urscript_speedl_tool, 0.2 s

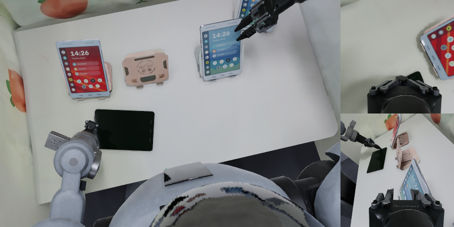R 201 824 394, -68 65 -33, -1 45 90, 40. L -263 994 147, -12 89 43, 41 -35 84, 0. Camera 1005, 0 98 18, 100 0 0

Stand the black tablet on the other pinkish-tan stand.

speedl(in_tool([0.000, -0.001, 0.001, 0.00, 0.00, 0.00]), a=5) # right
rq_move(154) # right
speedl(in_tool([-0.118, 0.064, -0.008, -0.10, -0.21, 0.37]), a=5) # left
rq_move(255) # left
